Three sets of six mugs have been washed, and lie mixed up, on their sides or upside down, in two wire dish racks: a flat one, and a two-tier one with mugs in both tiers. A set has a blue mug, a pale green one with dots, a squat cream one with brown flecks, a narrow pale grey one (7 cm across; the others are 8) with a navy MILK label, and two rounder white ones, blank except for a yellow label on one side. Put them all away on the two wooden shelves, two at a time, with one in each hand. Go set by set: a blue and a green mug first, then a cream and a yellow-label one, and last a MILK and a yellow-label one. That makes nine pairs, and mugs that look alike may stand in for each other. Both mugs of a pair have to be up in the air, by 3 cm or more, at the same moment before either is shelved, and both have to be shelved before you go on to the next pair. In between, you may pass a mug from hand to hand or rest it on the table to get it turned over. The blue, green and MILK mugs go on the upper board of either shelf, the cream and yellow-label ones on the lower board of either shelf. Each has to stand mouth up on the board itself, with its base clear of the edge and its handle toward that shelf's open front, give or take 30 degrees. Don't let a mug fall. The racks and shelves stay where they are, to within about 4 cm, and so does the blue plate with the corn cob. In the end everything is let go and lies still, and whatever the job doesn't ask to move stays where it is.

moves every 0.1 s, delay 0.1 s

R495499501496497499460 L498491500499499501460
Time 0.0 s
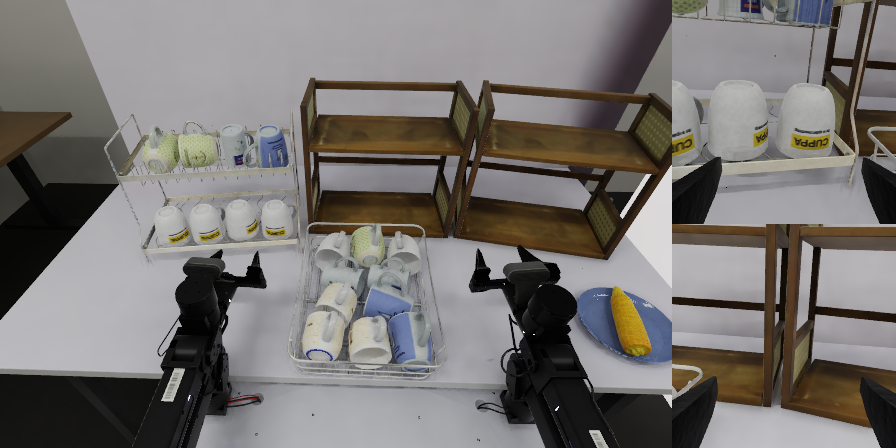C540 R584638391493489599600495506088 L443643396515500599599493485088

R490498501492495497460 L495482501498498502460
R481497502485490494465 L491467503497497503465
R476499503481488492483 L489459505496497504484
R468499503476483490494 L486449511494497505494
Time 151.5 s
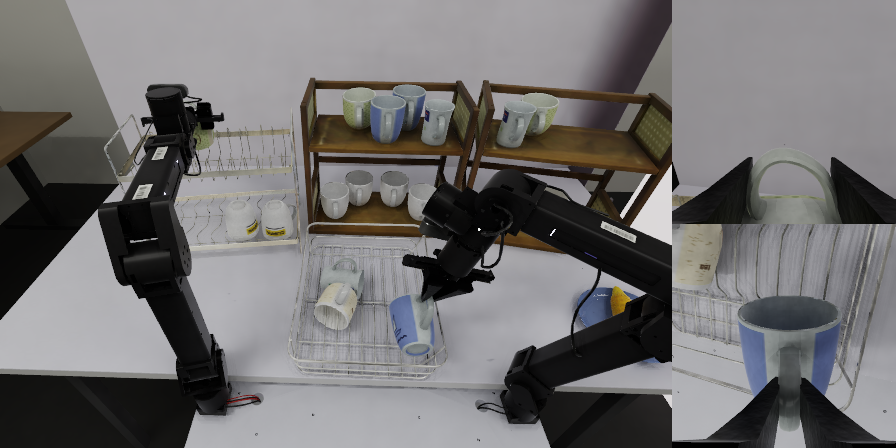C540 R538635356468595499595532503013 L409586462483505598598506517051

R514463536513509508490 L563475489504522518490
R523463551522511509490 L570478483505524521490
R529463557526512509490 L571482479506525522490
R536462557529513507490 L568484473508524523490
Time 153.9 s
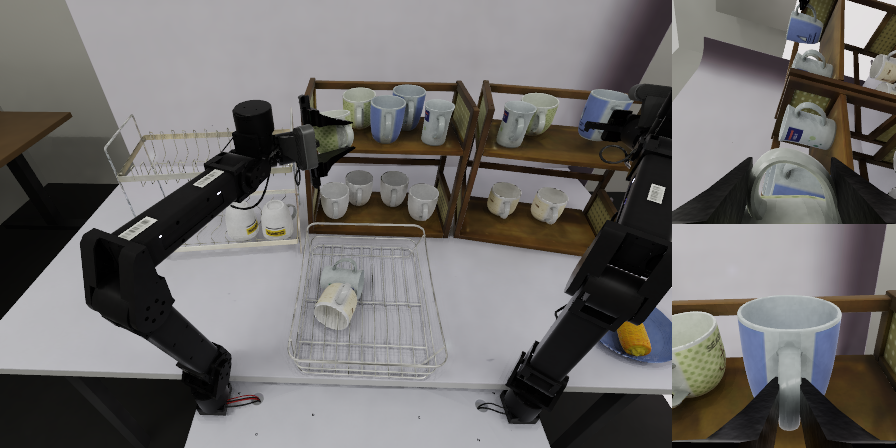C540 R643581430522512597597504478013 L505581413593499536510597477051

R500489501504500497490
R500490501504500497490
R500490501504500497490
R501492500503501498490
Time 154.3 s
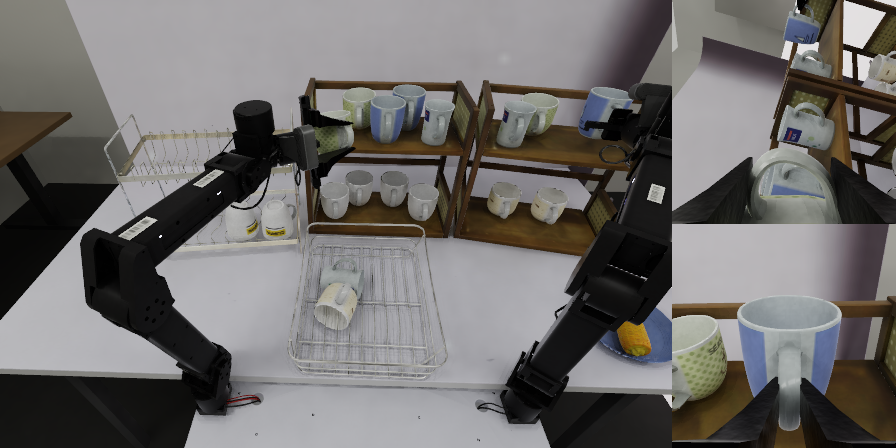C540 R642579430521510597598502478013 L505581412594499535510597477051

R501495500
R501497500
R501498500
R501498500
hold
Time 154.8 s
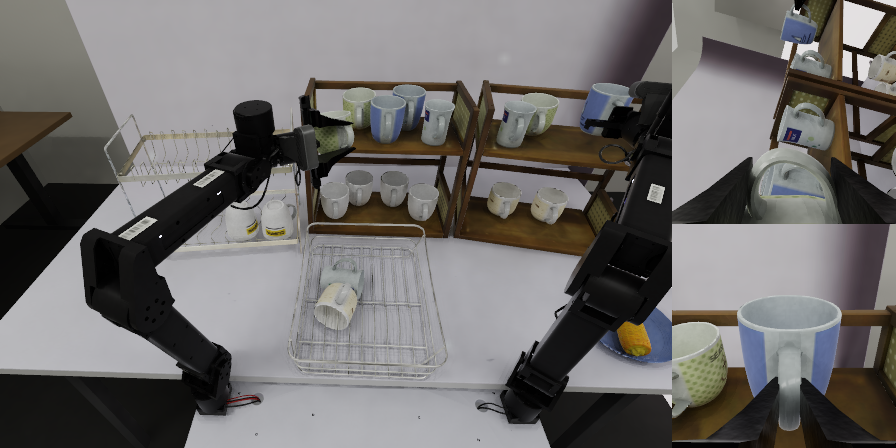C540 R642578430521508597598501478013 L505581412594499535510597477051

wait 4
R503510512
R507519524
R508522528
R508520526
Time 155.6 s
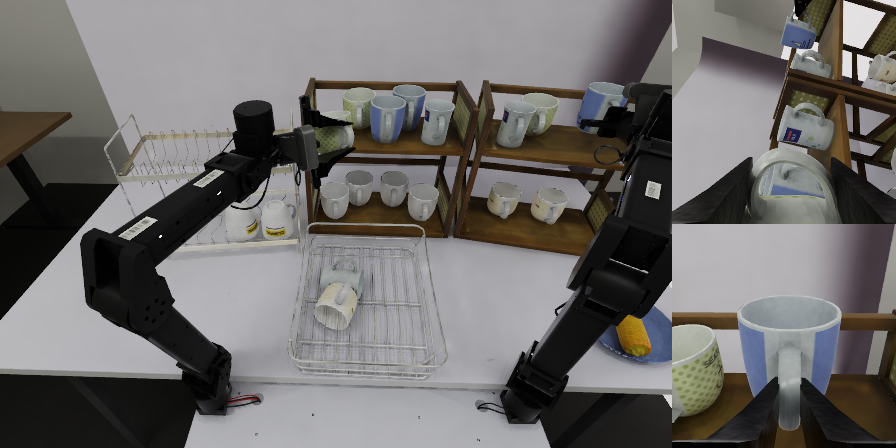C540 R644581436521508597598501479013 L505581412594499535510597477051

R506513519
R504509514
R502507509
R501507506
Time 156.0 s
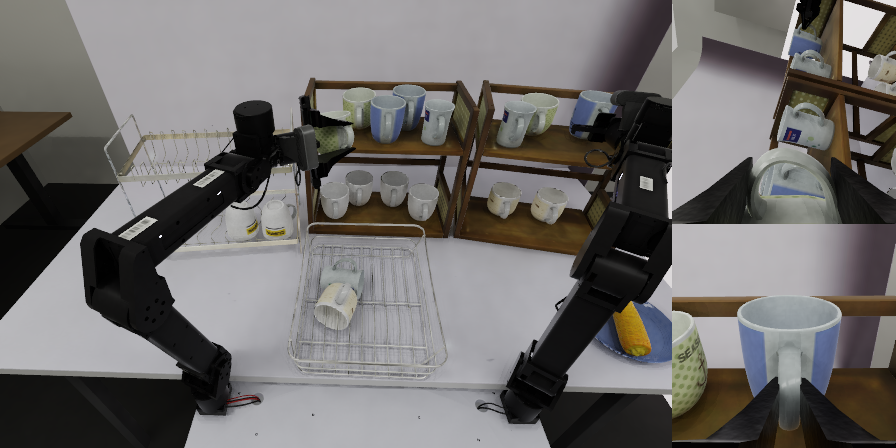C540 R646587442522509597597501478013 L505581412594499535510597477051

R501510503
R502511501
R501509501
R501505500
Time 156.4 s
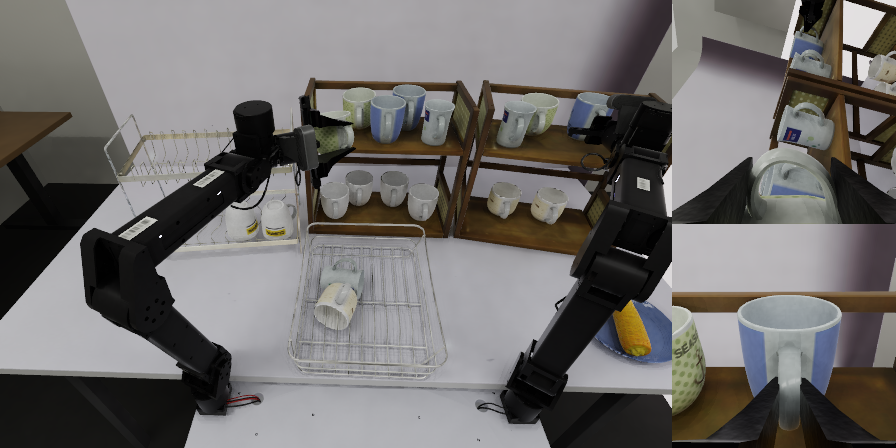C540 R646589444522508597598501478013 L505581412594499535510597477051

R501504500500500500522
R501504500500500500522
R501507500498500501516
R502517501495500503500
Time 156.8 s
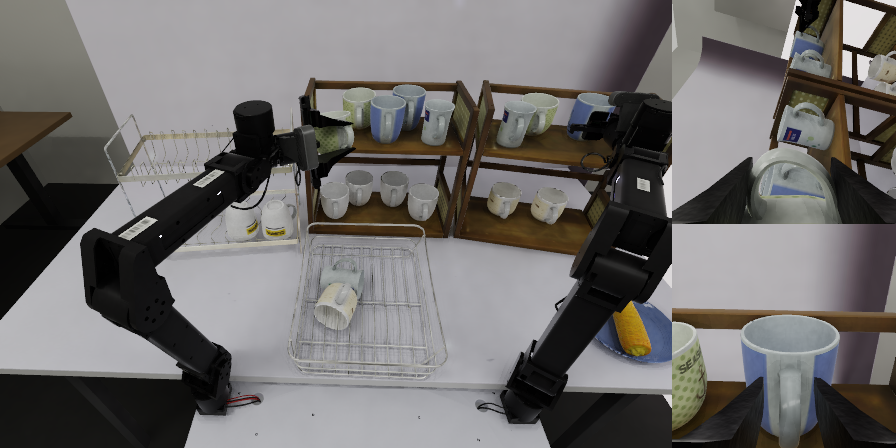C540 R646585443522502597598499478032 L505581412594499535510597477051

R502517501495500503500
R501511500497500502500
R500506500
R500503500
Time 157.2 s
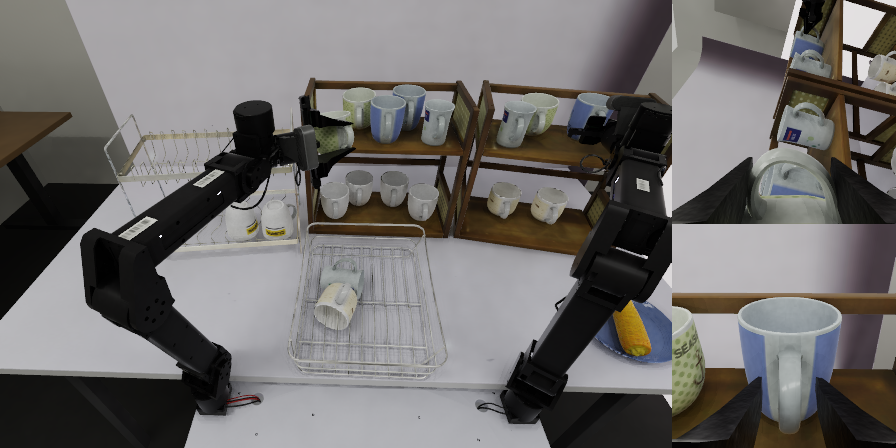C540 R646589444522507597598501478033 L505581412594499535510597477051

hold
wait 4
R497499488
R494498476
R495495466501500499505
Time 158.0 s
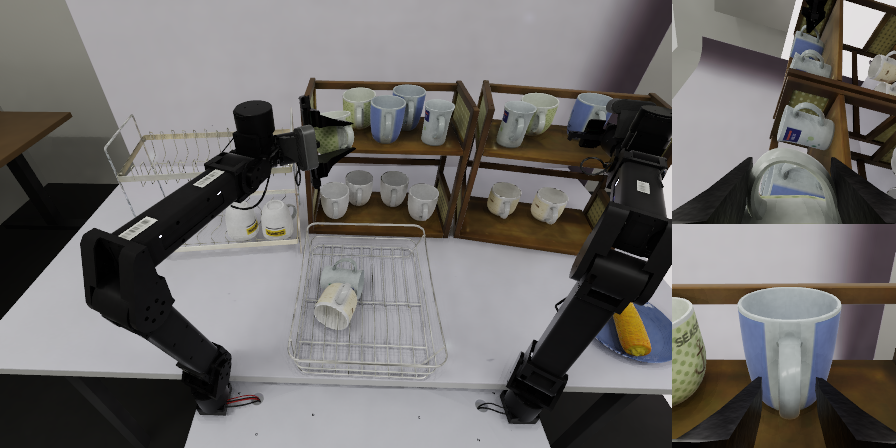C540 R645590441522508597598501478033 L505581412594499535510597477051

R496496463501500499505
R482493476500498500500
R466488490500495500500
R446481503501491501500
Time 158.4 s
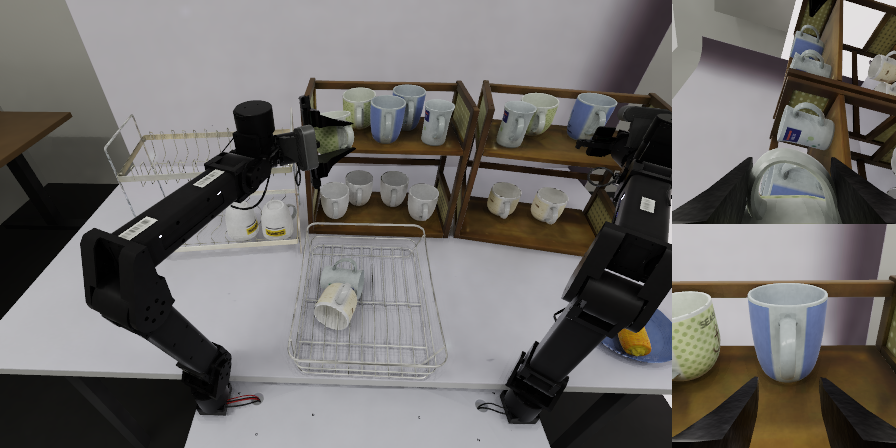C540 R641588430521507598598501479038 L505581412594499535510597477051

R437479509501490502500
R431477510501490503500
R431476508501490504500
R430479504499490504500
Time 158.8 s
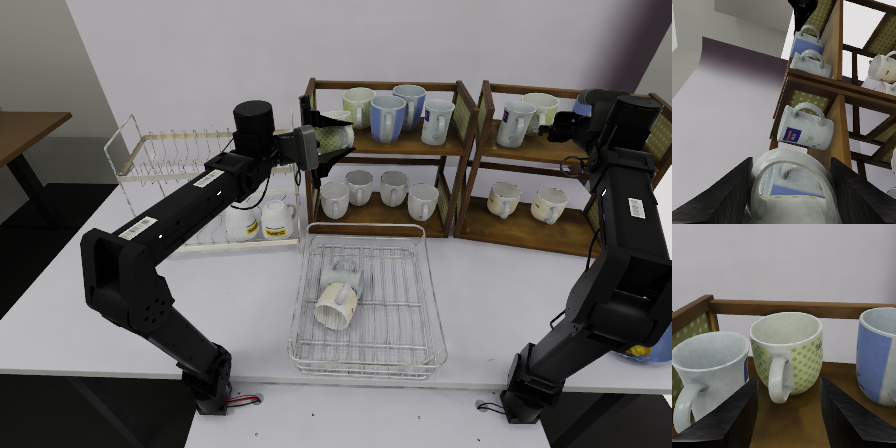C540 R615580434504506600600504495038 L505581412594499535510597477051

R430483502498490504500
R429486497497490503500
R429487494496490503500
R431488488496490502500
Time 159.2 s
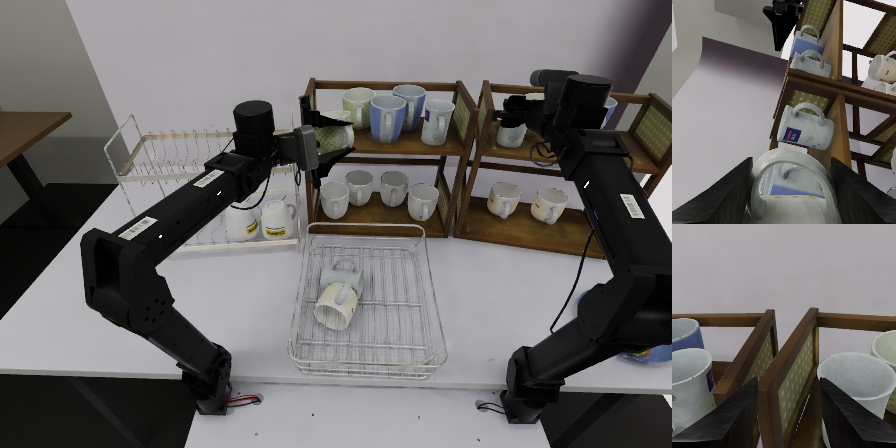C540 R585573434487509599599508512038 L505581412594499535510597477051

R432490484496490502500
R433491478495490501500
R434492474495490500500
R436496470494491499500
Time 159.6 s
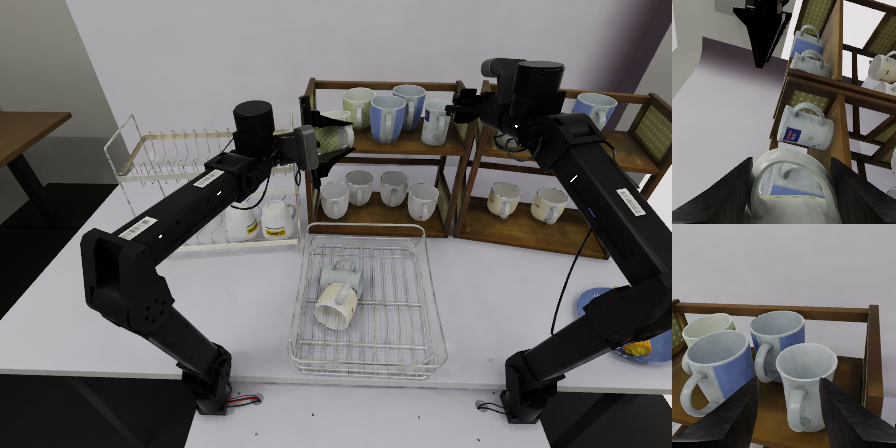C540 R556569428470514594595511528038 L505581412594499535510597477051

R437499468493491498500
R440503464493491496500
R442507462494491494500
R448509461495492493500
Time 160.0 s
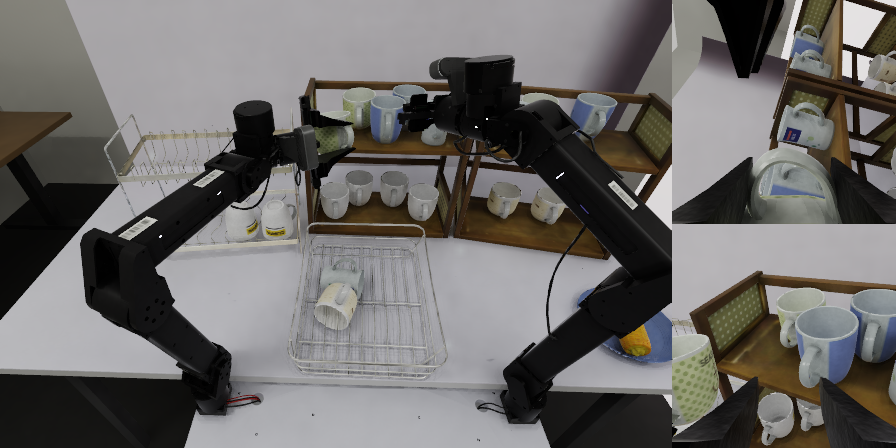C540 R530570415456524587590511542038 L505581412594499535510597477051

R453509461495492493500
R466507468497495494500
R478505475499497495500
R492500488
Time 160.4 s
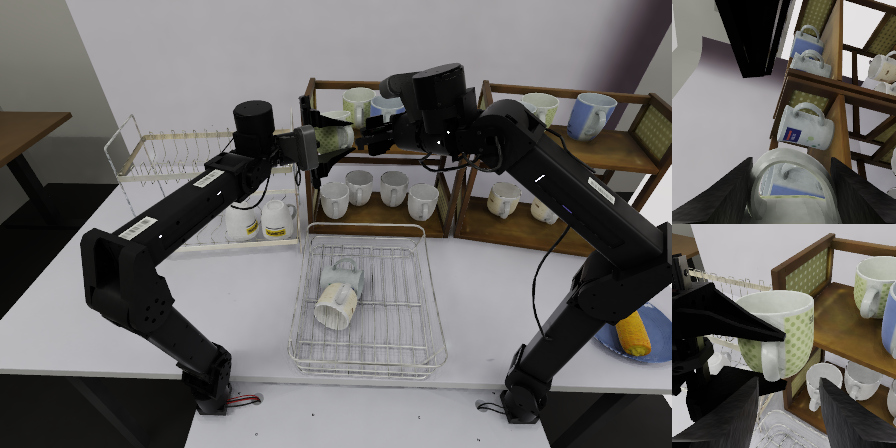C540 R511574401449533579585506553038 L505581412594499535510597477051

R500498496
R503496501
R503496501
R503497501
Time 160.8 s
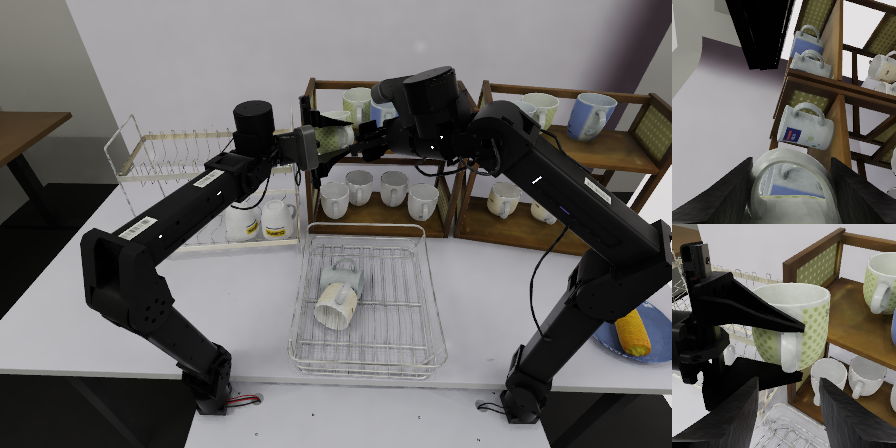C540 R509574399449534579585504553038 L505581412594499535510597477051

R503497500
R502497500
R501498500
hold
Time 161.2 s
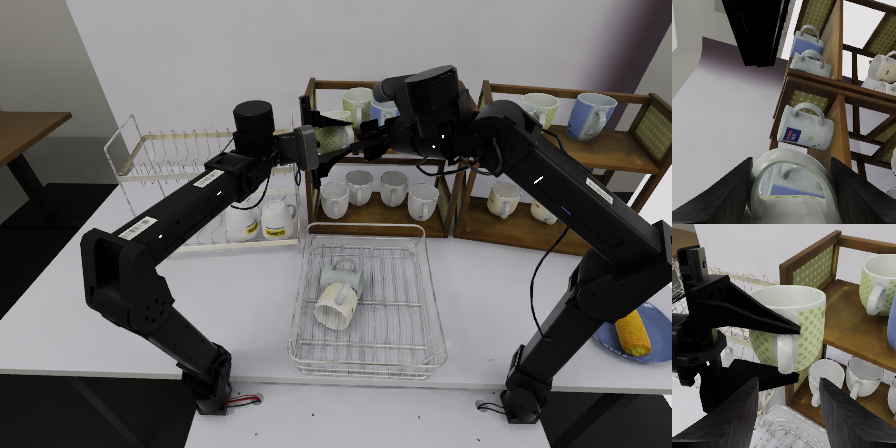C540 R510574399450534580585504552038 L505581412594499535510597477051

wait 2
R490505511500500499500
R480512523501501497500
R478514526
R483511523
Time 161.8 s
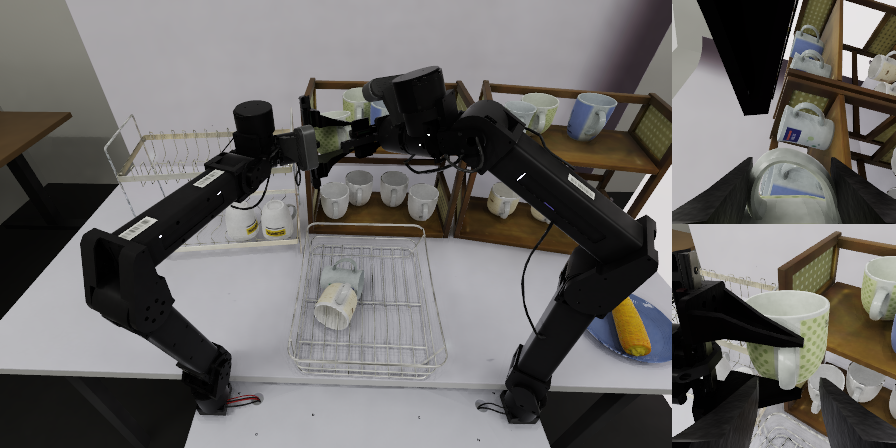C540 R506577405452535580586502551038 L505581412594499535510597477051

R490502515
R492500511
R494501506
R496501502
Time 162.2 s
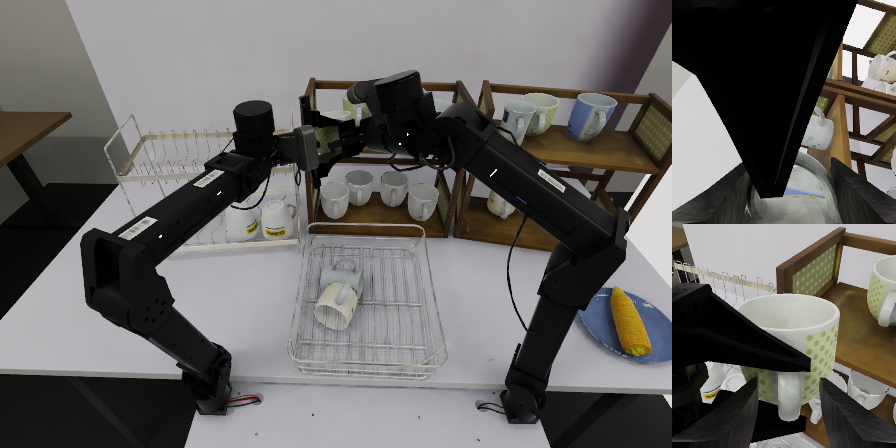C540 R502579411452535581586502550038 L505581412594499535510597477051

R499499500500499501462
R499499500500499501462
R499499500500499501477
R498500500500499500488
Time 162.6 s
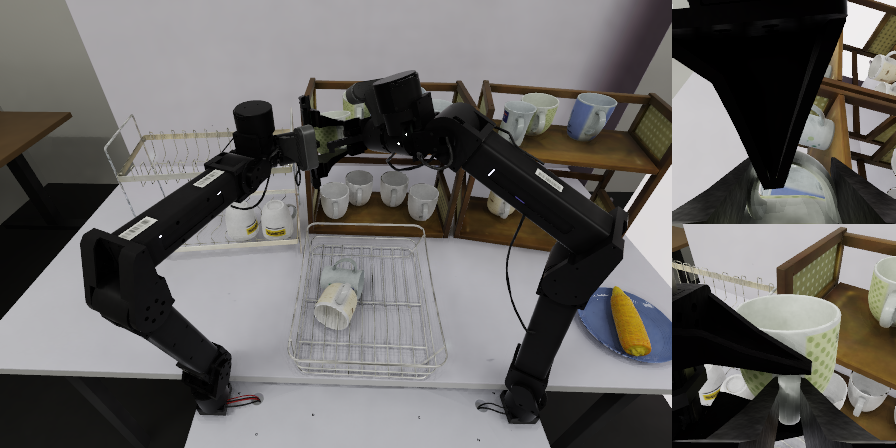C540 R502579411452534581586502550013 L505581412594499535510597477051

R499500500500499500488
R499500501500499500488
hold
hold
hold
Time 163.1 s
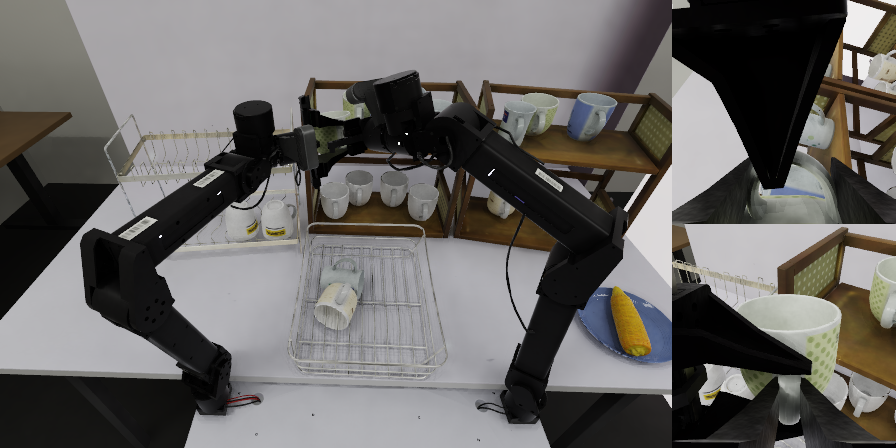C540 R502579411452535580586502551013 L505581413593499536510597477051

hold
L500500500500500500532
L500500500500500500532
L500501500500500500526
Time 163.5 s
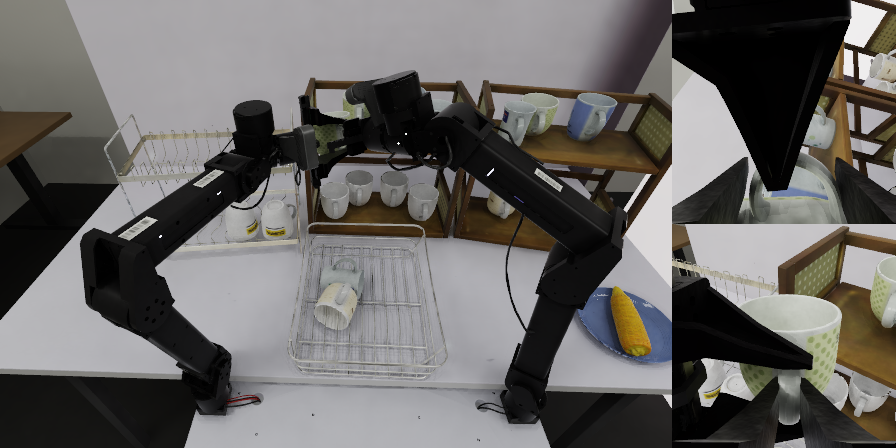C540 R501580411451536580586501552013 L505581413593498536510597478065

R502495500 L500504500498500500507
R502494500502501502490 L500504501
R502494500 L500503501
R501496500 L500503501
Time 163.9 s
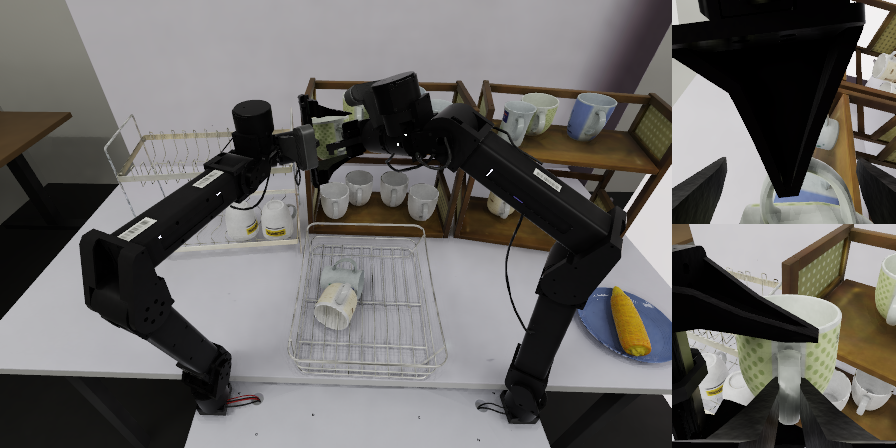C540 R501580411451535580585502552013 L505580412593498536511597479082

L500503501
L500502501
L488502496
L477502491
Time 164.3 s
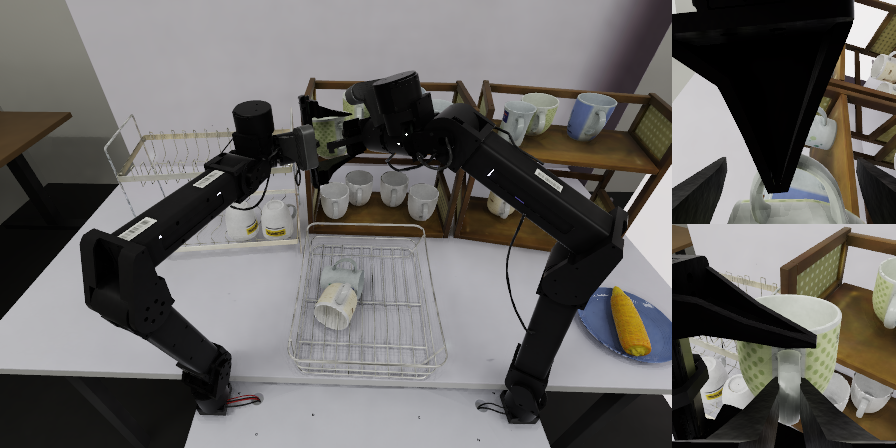C540 R501579411451534580586502552013 L505581412593498536511597478082

L469498485500501500506
L467497482500502501506
R499500509502506500490 L469513490494500500500
R498499519504511500490 L473529499488498499500
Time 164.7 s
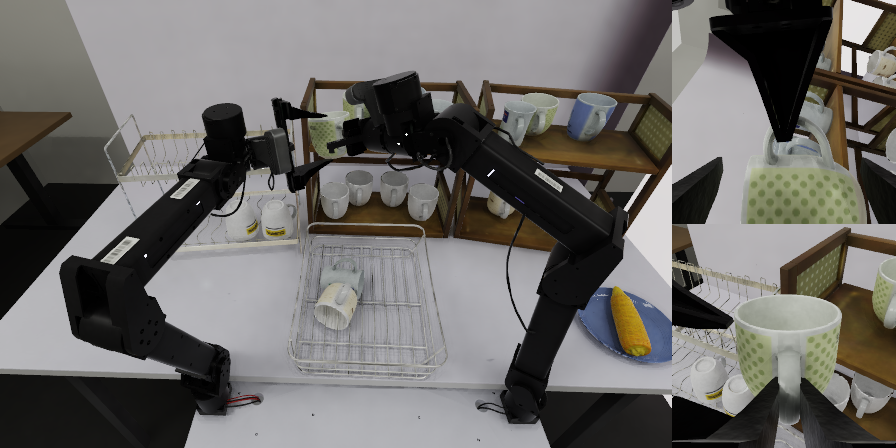C540 R501579411452534581586502551013 L492581408593499537511597477087

R499498530507519500490 L471548508478494496500
R501497534510524501490 L468555511474492493500
R499495532512527503490 L466558511471490491500
R497494529512527504490 L466558509471488490500
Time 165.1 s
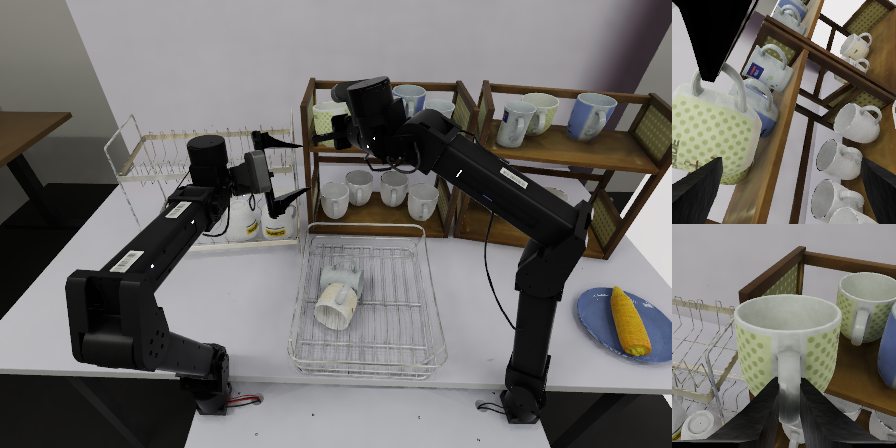C540 R500579422473525593596497529013 L480601412589506545519585450087

R491498519510522504490 L464557507471486488500
R488504510508519503490 L462556507472483487500
R490505504506514502490 L455549511475478485500
R493505501504510501490 L448544516477474485500
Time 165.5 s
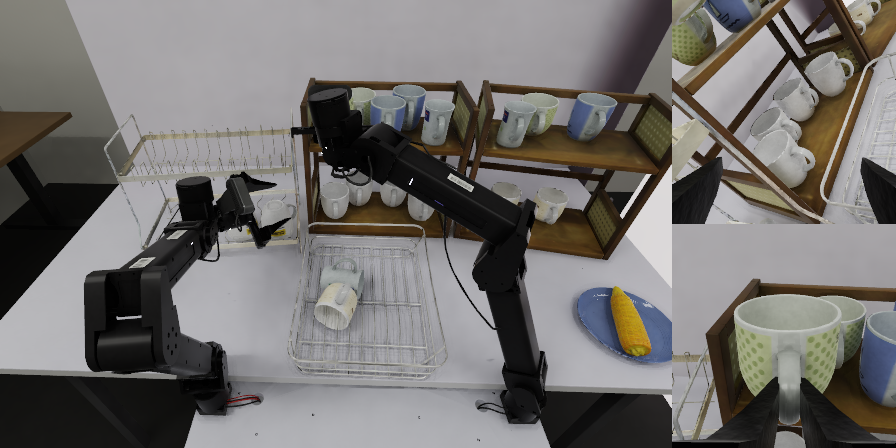C540 R495580429498512599600500502013 L465625415579515559543555428087

R499502501502506501490 L441529522482470484500
R501501501501503500490 L436516526487469485500
L441513524489471485500
R500503501 L448517520489474485500
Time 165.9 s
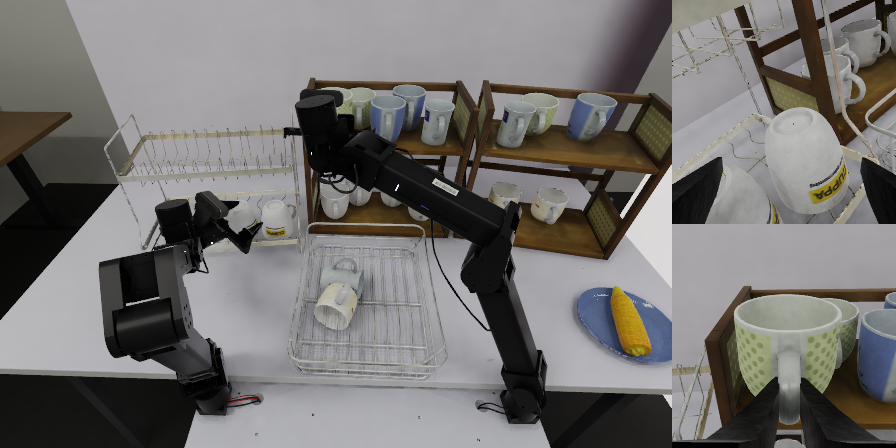C540 R494580429505509600600502495013 L442637424555519581577526442087

R500504501 L463524512489480485500
R500504501 L474528507489484485500
R500503501 L488516503494491491500
R500502501 L495502502499496498500
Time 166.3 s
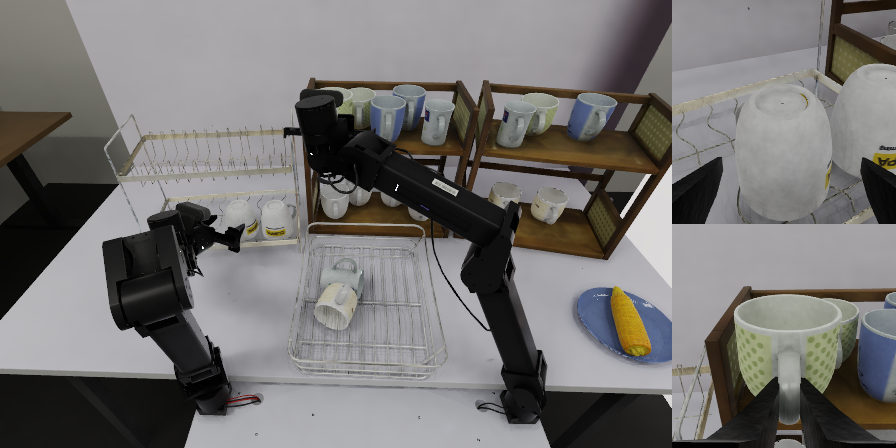C540 R494580429505509600600502495013 L430648428538525589592501460087

L498496502
L499496502
L499496501
L499496501
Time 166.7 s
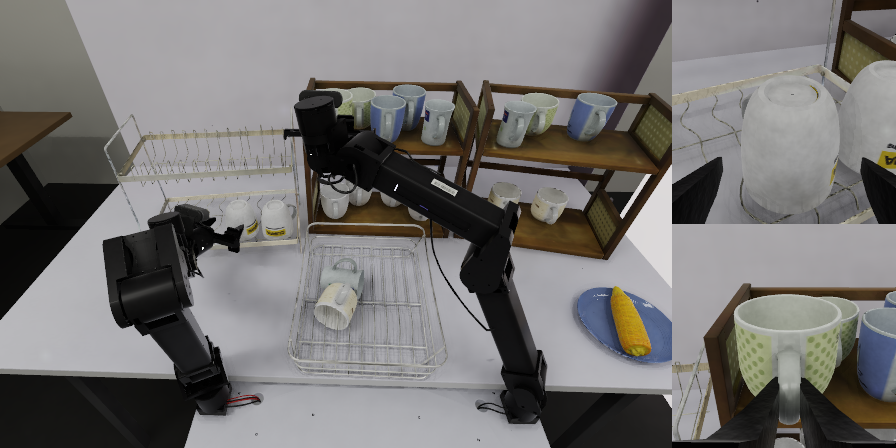C540 R494581429505509599600501495013 L429648428537526589593499462087

L500497501
L500497501
L500498501
hold
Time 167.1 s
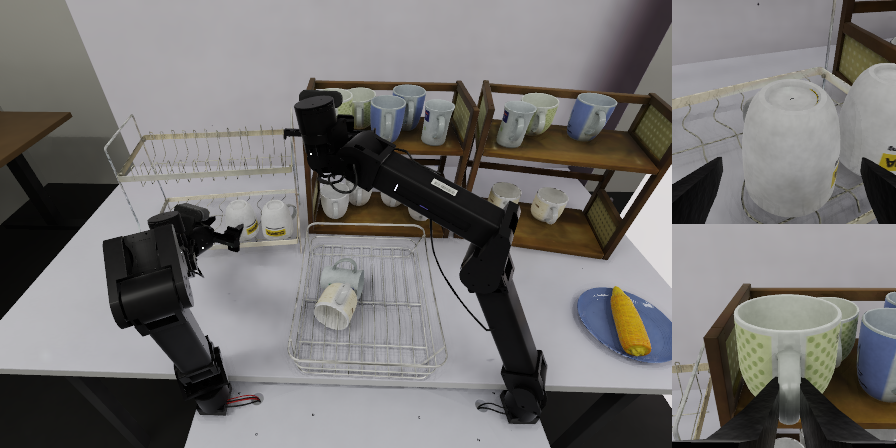C540 R494581429505509599600501495013 L429648428536525590593500463087

hold
hold
R501508512
R501516525500501500490
R501518530
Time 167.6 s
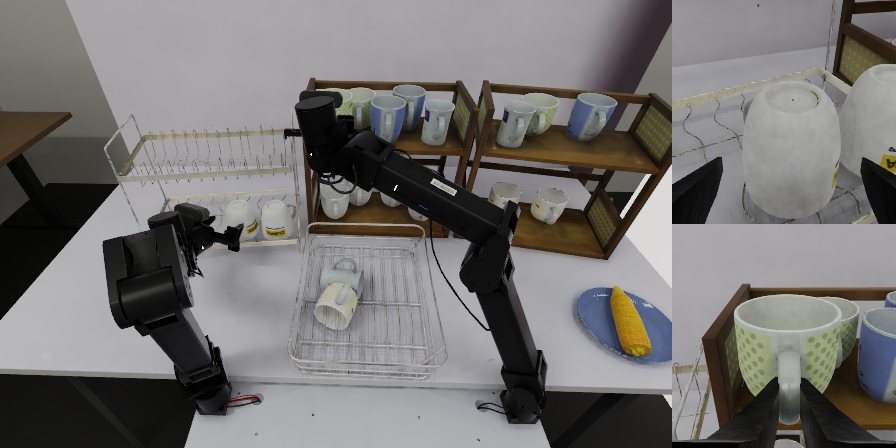C540 R494582432506509599600501494013 L429648428536525590593500462087

R499515526
R497511520
R496510517
R497509513
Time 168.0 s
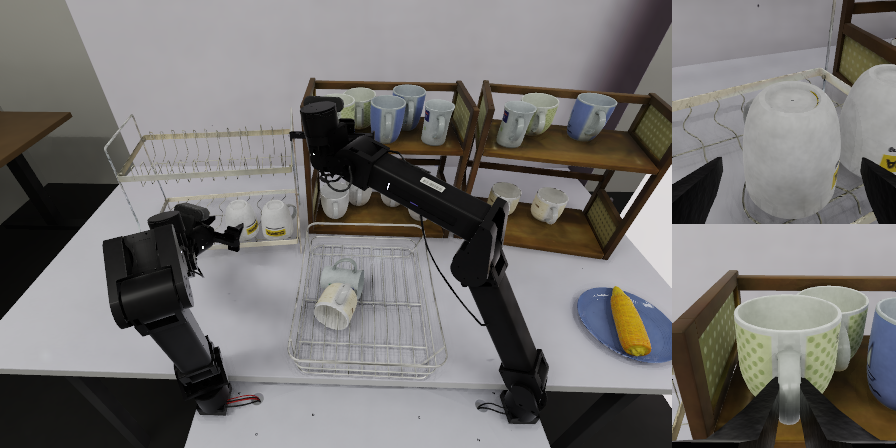C540 R496588441507510599600500493013 L429648428536525590593501462087

R498510509
R497510504
R497508501
R498502499
